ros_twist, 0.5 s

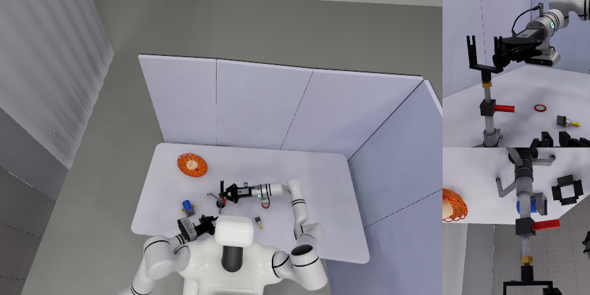R 317 39 218, -7 96 -26, -100 -8 0, 4. L 217 54 131, 56 -75 -34, -80 -59 -1, 17. Camera -119 42 1399, 50 1 -86, 6 -100 2

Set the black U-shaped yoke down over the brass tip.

right_twist: {linear: {x: 0.001, y: 0.000, z: -0.006}, angular: {x: 0.00, y: 0.00, z: 0.00}}
right_gripper: {position: 0.017}
left_twist: {linear: {x: 0.000, y: 0.000, z: 0.000}, angular: {x: 0.00, y: 0.00, z: 0.00}}
left_gripper: {position: 0.018}
